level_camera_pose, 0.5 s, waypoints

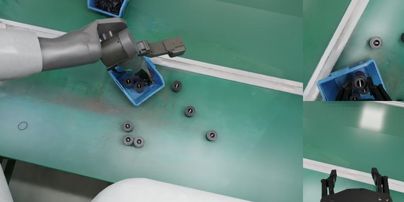R 445 697 246, -3 60 80, 100 -3 5, 72. L -8 827 298, 27 96 10, 34 1 -94, 30. Camera 903, 0 97 25, 100 0 0
R611674312497560580600497505072 L498707324527596510534501406030

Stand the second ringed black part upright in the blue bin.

L498713324526596510534500406024
